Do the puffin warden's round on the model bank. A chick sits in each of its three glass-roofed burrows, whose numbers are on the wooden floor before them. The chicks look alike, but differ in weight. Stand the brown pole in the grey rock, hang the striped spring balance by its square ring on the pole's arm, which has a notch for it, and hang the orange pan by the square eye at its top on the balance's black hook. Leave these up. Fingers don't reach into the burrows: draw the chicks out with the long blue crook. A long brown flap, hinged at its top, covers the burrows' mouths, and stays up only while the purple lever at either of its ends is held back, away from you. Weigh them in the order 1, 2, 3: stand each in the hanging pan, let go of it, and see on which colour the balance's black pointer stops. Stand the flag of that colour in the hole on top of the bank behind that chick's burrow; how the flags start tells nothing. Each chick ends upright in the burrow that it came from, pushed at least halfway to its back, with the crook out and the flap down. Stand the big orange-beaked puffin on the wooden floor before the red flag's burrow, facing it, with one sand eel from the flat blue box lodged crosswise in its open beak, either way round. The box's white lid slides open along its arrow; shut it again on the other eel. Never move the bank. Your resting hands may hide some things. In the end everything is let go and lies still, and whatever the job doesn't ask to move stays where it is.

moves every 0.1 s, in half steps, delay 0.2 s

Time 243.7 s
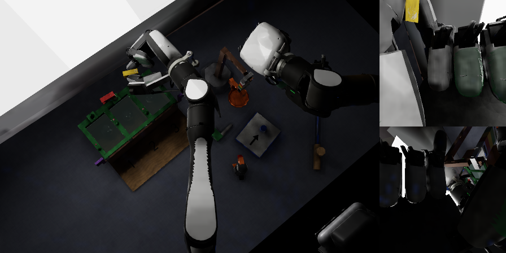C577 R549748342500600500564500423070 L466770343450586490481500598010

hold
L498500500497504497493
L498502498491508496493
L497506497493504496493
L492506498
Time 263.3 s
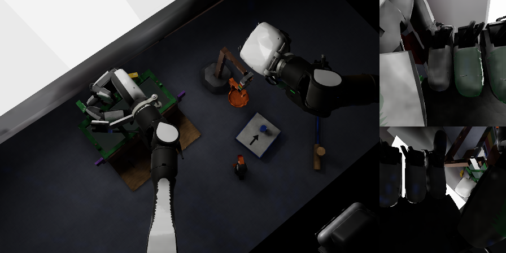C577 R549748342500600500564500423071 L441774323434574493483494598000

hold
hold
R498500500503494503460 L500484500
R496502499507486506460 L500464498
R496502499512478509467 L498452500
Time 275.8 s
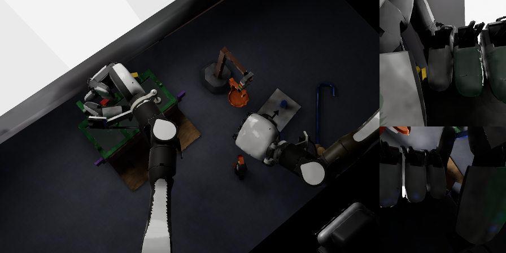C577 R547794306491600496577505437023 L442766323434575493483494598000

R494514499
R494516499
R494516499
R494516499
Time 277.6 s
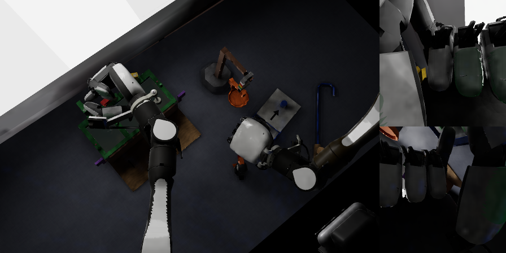C577 R544799306489599499577508437023 L442766323434575493483494598000

R502500498
hold
R500504498500500500491
R500508498500500500491
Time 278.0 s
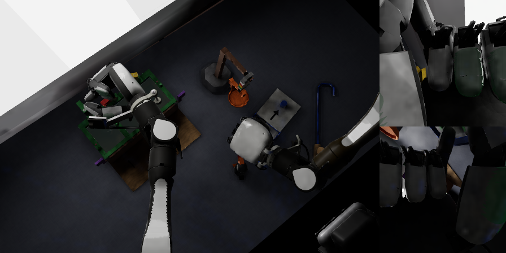C577 R544799306489599499577508437023 L442766323434575493483494598000

R500508498500500500491
R500508498498500500495
R500508500498500500488
R500506500498500498490
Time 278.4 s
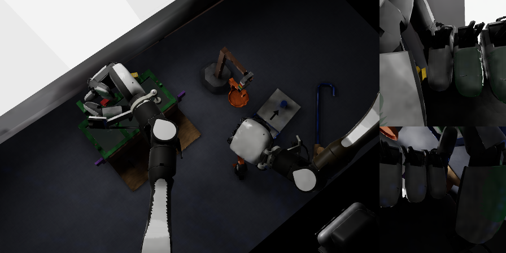C577 R544800306489599500577509437012 L442766323434575493483494598000

R500504500500500498495
R500504498
R500504498
R502504498
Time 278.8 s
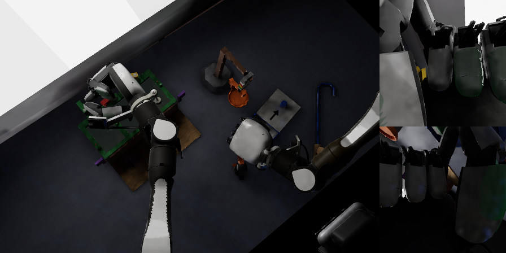C577 R544800306489599500577509437008 L442766323434575493483494598000

R502504498
R502504498
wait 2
R502504498
hold
R502504498
R502502498
R502502498
R502484498
R502466498
R498452500498500500496
R490444506500502502496
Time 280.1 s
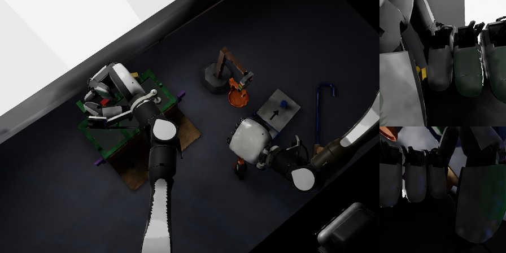C577 R545800305492600498577505436008 L442766323434575493483494598000

R481454512493508496496
R474468515486512491496
R462470514480516487496
R456468515476518486496
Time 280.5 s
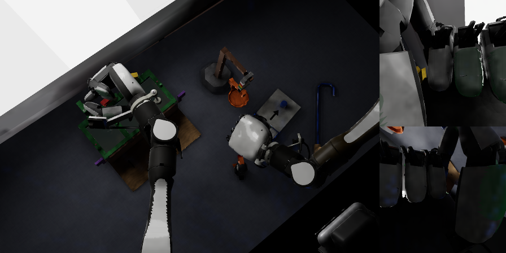C577 R544793306497600491575497434008 L442766323434575493483494598000

R455470506474520486496
R456472502473518486496
R464474498473518486496
R466474494471518485496
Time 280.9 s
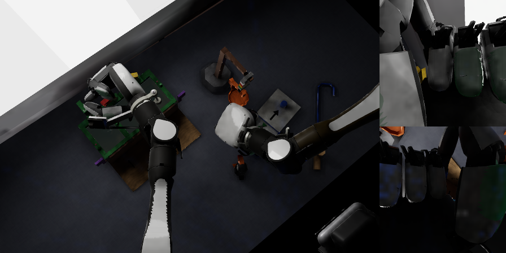C577 R538789307509596474565474428008 L442766323434575493483494598000

R473478492471518485496
R476480490470518487496
R479482491468518487496
R481484496468518487496
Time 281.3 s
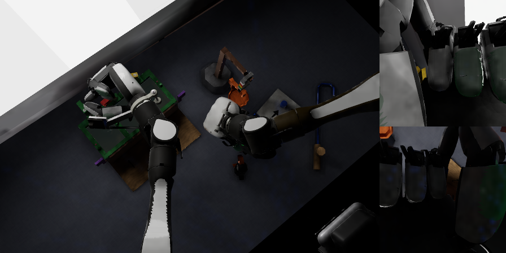C577 R533786304515586452553452430007 L442766323434575493483494598000

R482486500470516487496
R482488500468516487496
R482490498469518485496
R482492498469518485496
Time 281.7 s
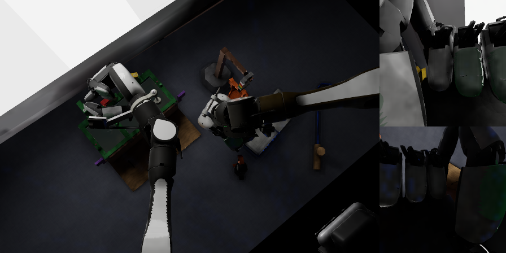C577 R530785302517571432540432439007 L442766323434575493483494598000

R483494502469518483496
R485496505471518481496
R488502509474520480496
R491506512474518478496
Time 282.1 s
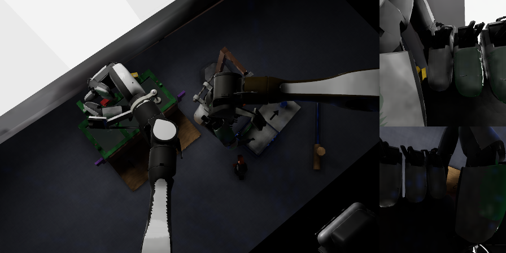C577 R527783302514552416526416452007 L442766323434575493483494598000

R495510511476516478496
R498510508478518481496
R500510492487512487496
R502508484494506492496
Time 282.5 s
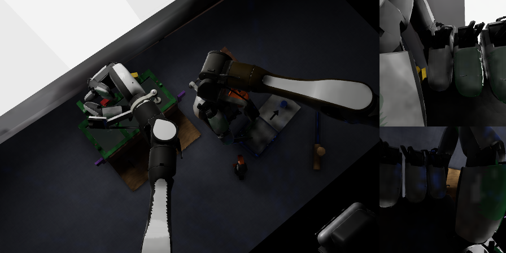C577 R526785305509536407510407465007 L442766323434575493483494598000

R504502484
R507500487
R509502488
R509502488
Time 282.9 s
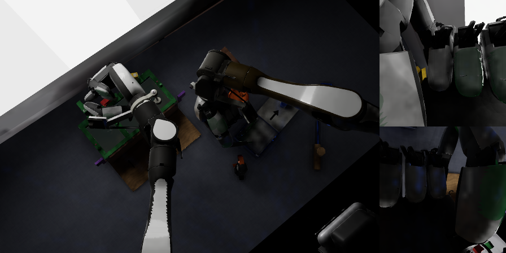C577 R526787302507532406506405468007 L442766323434575493483494598000

R510502492
R510502492
R507500495
R508498500
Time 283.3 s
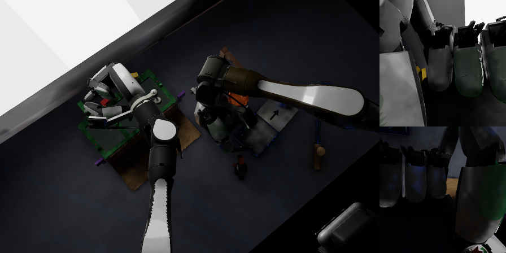C577 R526788299507531405506405469007 L442766323434575493483494598000

R505496503
R505496503
R505496503
R505496503
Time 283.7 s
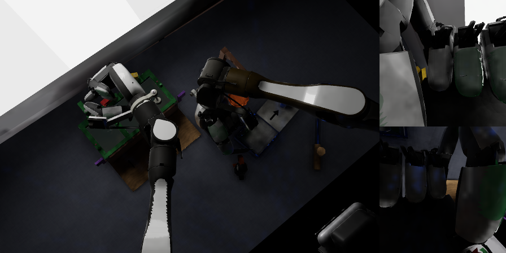C577 R527788299507531405506405469007 L442766323434575493483494598000

R503498503
hold
hold
hold
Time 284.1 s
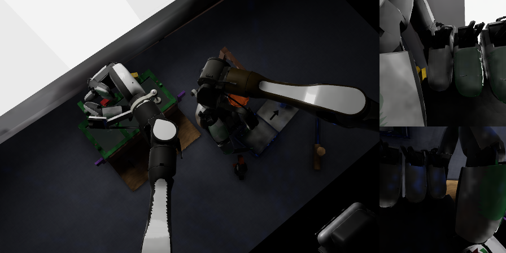C577 R527788299508532406506405468007 L442766323434575493483494598000

R500500498497502503496
R501500496492504508496
R504502493492502506496
R504506491
R505508487
R503508486
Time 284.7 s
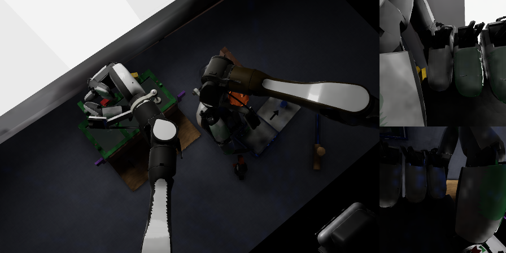C577 R528788299506529405508405471007 L442766323434575493483494598000

R503508486
R503508488
R503506488
R503504486
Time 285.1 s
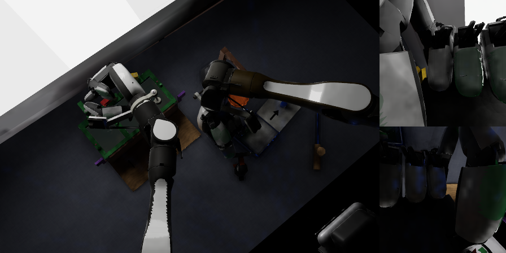C577 R528789296506529404508404472007 L442766323434575493483494598000

R503504486
R504502484
R504502484
R504502484
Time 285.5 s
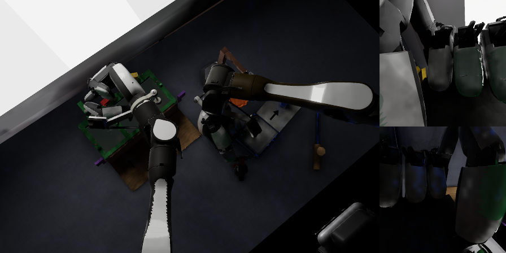C577 R528789294506529404508404472007 L442766323434575493483494598000

R502502490
R503502497
hold
hold
